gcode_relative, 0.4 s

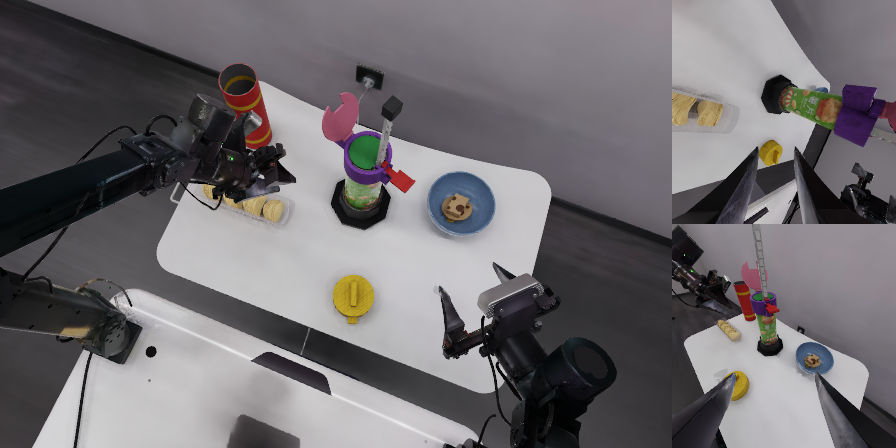R 257 -211 242, 69 64 -34, 68 -73 0, 87. L 332 123 173, 32 -59 -74, 38 -64 67, 38. Camera 75 -68 912, 28 10 -95, 34 -94 0

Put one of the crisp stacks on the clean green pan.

T1 G91 G1 X0.0 Y0.0 Z0.0 A0.0 B0.0 C0.0 S87.8
T2 G91 G1 X0.2 Y5.4 Z-19.8 A12.1 B5.0 C-8.8 S38.4
